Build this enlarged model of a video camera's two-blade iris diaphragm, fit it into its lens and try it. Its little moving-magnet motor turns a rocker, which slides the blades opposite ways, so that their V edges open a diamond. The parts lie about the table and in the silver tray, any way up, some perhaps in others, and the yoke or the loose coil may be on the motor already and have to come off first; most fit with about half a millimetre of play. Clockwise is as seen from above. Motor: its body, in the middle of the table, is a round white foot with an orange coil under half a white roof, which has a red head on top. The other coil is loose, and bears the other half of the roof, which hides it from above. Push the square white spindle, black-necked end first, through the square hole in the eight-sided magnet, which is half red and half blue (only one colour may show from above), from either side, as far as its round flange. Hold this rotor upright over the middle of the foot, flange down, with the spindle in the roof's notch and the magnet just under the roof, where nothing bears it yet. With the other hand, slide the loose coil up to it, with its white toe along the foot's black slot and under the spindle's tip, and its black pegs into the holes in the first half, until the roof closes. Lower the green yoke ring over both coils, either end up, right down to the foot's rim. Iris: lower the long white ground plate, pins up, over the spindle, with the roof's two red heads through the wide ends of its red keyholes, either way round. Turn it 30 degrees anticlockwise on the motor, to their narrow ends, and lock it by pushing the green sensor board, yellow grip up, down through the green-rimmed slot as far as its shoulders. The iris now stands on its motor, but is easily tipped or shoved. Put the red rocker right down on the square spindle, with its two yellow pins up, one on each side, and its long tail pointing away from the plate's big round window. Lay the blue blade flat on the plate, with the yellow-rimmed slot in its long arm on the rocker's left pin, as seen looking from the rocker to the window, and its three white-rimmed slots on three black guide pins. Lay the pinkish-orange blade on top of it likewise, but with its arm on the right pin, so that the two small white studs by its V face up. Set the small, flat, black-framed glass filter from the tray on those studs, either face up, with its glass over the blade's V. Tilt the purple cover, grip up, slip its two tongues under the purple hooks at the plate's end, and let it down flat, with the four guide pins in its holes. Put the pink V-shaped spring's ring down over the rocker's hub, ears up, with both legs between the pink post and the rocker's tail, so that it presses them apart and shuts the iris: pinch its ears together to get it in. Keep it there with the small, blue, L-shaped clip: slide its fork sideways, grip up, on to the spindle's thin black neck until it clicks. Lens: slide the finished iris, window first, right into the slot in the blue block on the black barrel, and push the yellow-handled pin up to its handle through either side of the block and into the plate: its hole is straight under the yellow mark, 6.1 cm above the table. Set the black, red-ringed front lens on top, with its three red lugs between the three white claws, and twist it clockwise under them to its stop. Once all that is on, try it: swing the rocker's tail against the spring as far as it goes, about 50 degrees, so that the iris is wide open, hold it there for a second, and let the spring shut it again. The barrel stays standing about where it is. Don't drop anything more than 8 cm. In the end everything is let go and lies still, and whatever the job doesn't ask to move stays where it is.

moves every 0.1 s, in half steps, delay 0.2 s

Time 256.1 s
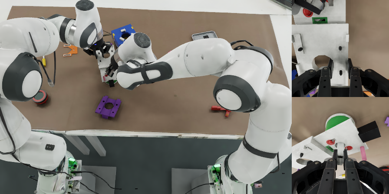C564 R457741401451586517468500405014e572636329 L444745425500600505402501479030e410623322

R499522499 L490494493501488501490
R499522499 L487494490501484501490
R500522500 L484494490500480500490
R500522500 L483496489500480500490
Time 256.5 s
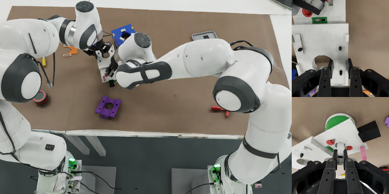C564 R457741401451586517468501405014e571636329 L444745425499600507403501477030e410623321

R500522500 L483496489500478500490
R500522500 L483496489500478500490
R500522500 L482494490500478500490
R500522500e482508496 L482494490501478499490
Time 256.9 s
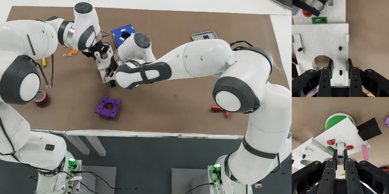C564 R457741401451586517468501405014e571636328 L442745423498600507405500469030e410622319

R500522500e483508494 L482494490501478499490
R500522500 L482494490501476499490
R500522500 L482494490500476500490
R500522500 L482494490500476500490
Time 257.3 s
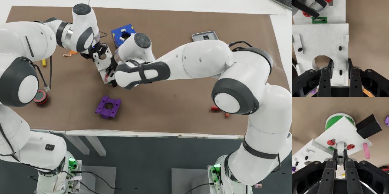C564 R457741401451586517467500406014e570636327 L440745421498600507408500460030e409622318

R500522500 L482494490500478500490
R500522500 L480494491500478500490
R500522500 L480494491500478500490
R500522500 L483494494500482500490
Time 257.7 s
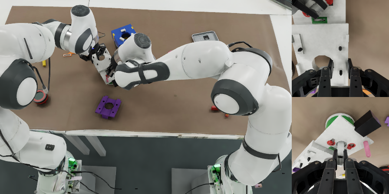C564 R457741401451586518467501406014e570636327 L439745419497600506413500451030e409621316

R500522500 L486494500500488500490
R500522500 L489494503500492500490
R500522500 L490494504
R499522499 L490494504
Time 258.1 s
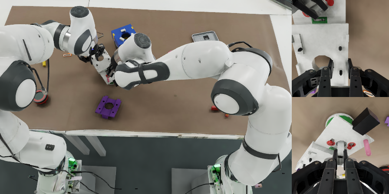C564 R457741401451586518467501406014e570636327 L438745417496600506416500446030e409621315

R499522499 L490494504
R499522499 L490494504
R499522499 L493494504
R499522499 L496494504
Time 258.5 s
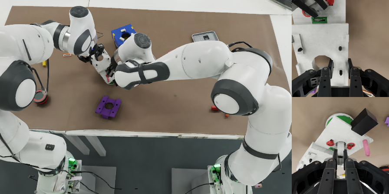C564 R457741401451586518467501406014e570636327 L437745418496600506417500444030e409621315

R499522499 L499494501
R499522499 L500494503
R499522499 L501494501
R499522499 L501494501
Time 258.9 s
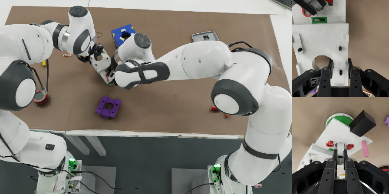C564 R457741401451586518467501406014e570636327 L436745418496600506418500443030e409621315

R499522499 L501494501
R499522499 L501494501
R499522499 L501494501
R499522499 L501494501
R499522499 L501494501
R499522499 L501494501
R499522499 L501496501
R499522499
R499522499 L500498500500502500514
R499522499 L500498500500502500506
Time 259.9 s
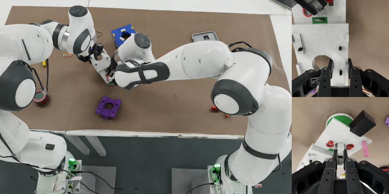C564 R457741402451586518467501406014e570636327 L436744418496600506418500443030e409621314

R499522499 L500498500500502500506
R499522499
R499520499 L503508494
R499520499 L506516492
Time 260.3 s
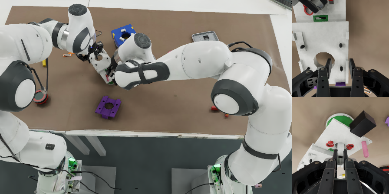C564 R458741402451586518467501406014e570636327 L436743419496600507417501444037e408621314

R499520499 L506518492
R499522499 L504518493
R499520499 L504514496
R499520499 L506510500
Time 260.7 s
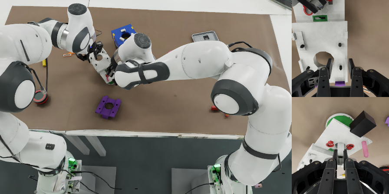C564 R458741402451586518467501406014e570636327 L436743418496600507417500444036e408621313

R499520499 L506508503
R499522499 L506506503
R499520499 L501506499501492499500
R499520499 L497502494501486499500
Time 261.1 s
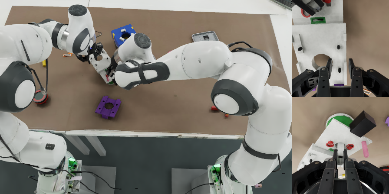C564 R458741402451586518467501406014e570636327 L436744417496600506417500444036e408621314

R499522499 L494500489501480499500
R499520499 L492496486501478499500
R499520499 L487496482501476499500
R499522499 L486494477501476499500
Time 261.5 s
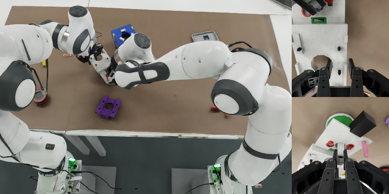C564 R458741402451586518467501406014e570636327 L436745417496600506420500441036e409621314

R499522499 L483492474501474499500
R499522499 L482490470503474500500
R497522497 L480488469503474500500
R497522497 L480486469503474500500
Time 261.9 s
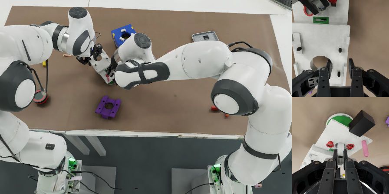C564 R458741402451586518467501406014e570636327 L435746416496600505426500433036e408621314

R497522497 L480486472503474500500
R497522497 L480486472503474500500
R497520497 L480486472503474500500
R497522497 L482486470501474499500
